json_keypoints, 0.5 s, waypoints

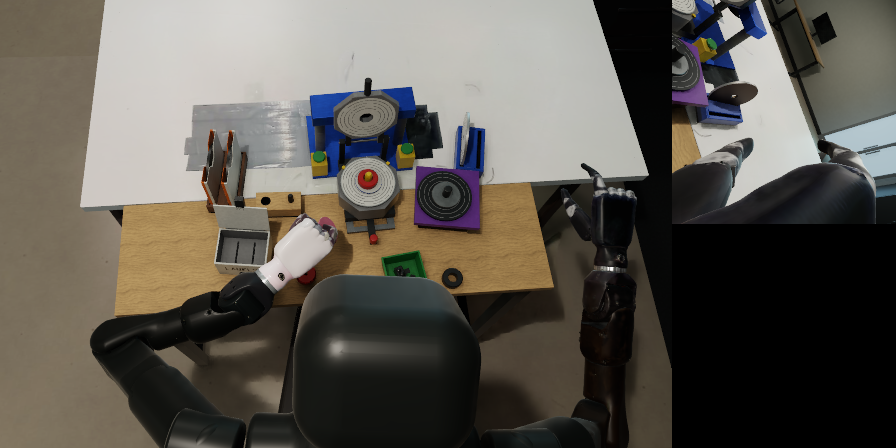R 493 -380 256, 85 46 -26, 42 -30 86, 52, tips -19 75 184, -19 141 191, -27 87 128, -44 92 126, -64 97 121. L 418 79 150, 79 -14 -59, 23 -82 51, 2, tips -2 111 161, -3 143 166, 13 111 115, 30 104 112, 46 110 111. Camera -16 42 1180, 40 1 -92, 5 -100 1
{"right": {"points": [391.1, -435.0, 287.3, 477.6, -369.4, 224.8, 508.3, -390.7, 286.6], "thumb": [-19.0, 74.6, 183.6], "index": [-19.0, 140.6, 190.8], "middle": [-26.7, 86.8, 127.7], "ring": [-44.2, 92.0, 125.5], "little": [-63.9, 96.9, 120.8]}, "left": {"points": [322.2, 96.0, 220.6, 420.2, 69.6, 155.6, 414.9, 88.1, 144.0], "thumb": [-2.1, 111.5, 160.6], "index": [-3.4, 142.9, 166.4], "middle": [12.7, 111.1, 115.0], "ring": [29.8, 104.4, 112.1], "little": [45.8, 109.8, 111.5]}}

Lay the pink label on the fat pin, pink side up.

{"right": {"points": [390.5, -434.1, 286.8, 476.6, -368.2, 222.3, 509.2, -391.5, 289.1], "thumb": [-19.0, 74.8, 183.5], "index": [-19.0, 140.3, 190.9]}, "left": {"points": [410.1, 43.3, 210.9, 514.2, 5.7, 163.5, 509.0, 16.5, 147.6], "thumb": [-2.1, 110.5, 161.0]}}
